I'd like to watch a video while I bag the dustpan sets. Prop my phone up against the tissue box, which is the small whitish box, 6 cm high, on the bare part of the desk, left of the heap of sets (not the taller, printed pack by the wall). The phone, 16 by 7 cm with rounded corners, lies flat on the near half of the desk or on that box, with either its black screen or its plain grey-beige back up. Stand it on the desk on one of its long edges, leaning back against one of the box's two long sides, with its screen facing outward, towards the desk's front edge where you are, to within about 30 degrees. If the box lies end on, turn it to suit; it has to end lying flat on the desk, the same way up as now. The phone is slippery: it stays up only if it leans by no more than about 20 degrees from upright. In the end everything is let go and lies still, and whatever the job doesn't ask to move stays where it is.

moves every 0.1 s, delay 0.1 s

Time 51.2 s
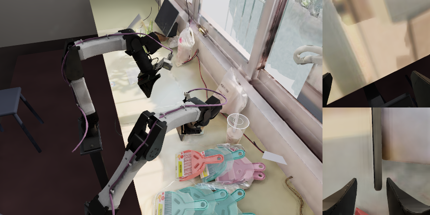C543 R524706435479577561598512518033 L489678465544585472493472404086

R478447489506500485500
R479468490503500489500
R479483494501500492500
R482488495500500495500
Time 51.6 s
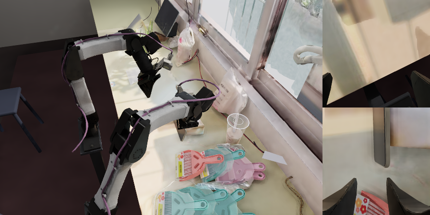C543 R522700432488576563598501518033 L489678465544585472493472404086

R484486496501500495500
R487483497503500494500
R486483497503500494500
R485482497503500495500
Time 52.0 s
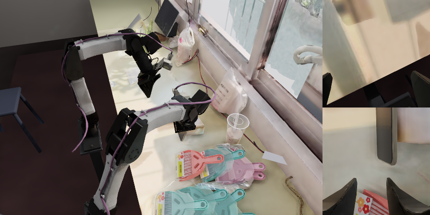C543 R520703431491578562598497518033 L489678465544585472493472404086

R486481499503500496500
R488479500503500497500
R489478501503500498500
R489478501503500498500
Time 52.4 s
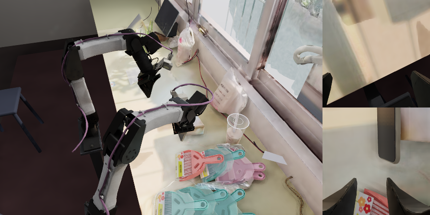C543 R520703430492578562598496518033 L489678465544585472493472404086

R489478501503500498500
R489478501503500498500
R489478501503500498500
R489478501503500498500
R490480501503500498500
R493486500
R497495499
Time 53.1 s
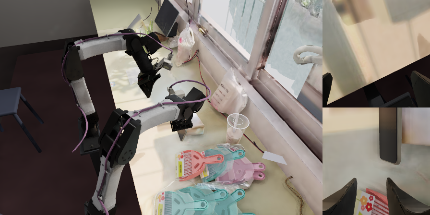C543 R518697431493576565598492519033 L489678465544585472493472404086

R498501498
R498502498
R498501499
hold
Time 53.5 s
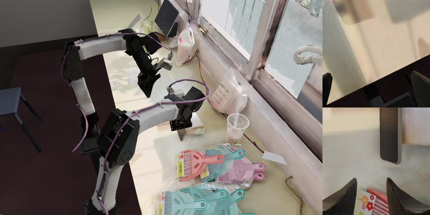C543 R517698431493576564598493519033 L489678465544585472493472404086

hold
hold
hold
hold
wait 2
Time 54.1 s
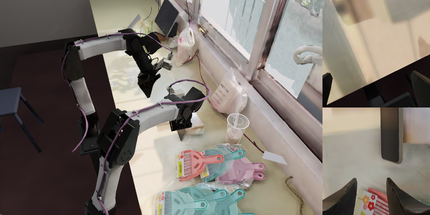C543 R517698431493576564598494518033 L489678465544585472493472404086

hold
hold
hold
hold
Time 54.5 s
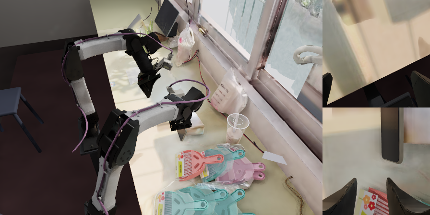C543 R517698431493576564598494518033 L489678465544585472493472404086

hold
hold
hold
hold
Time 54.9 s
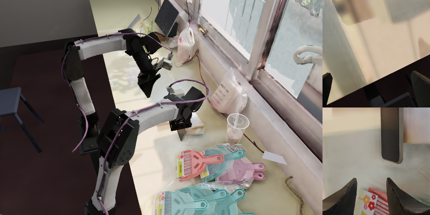C543 R517698431493576564598494518033 L489678465544585472493472404086

done
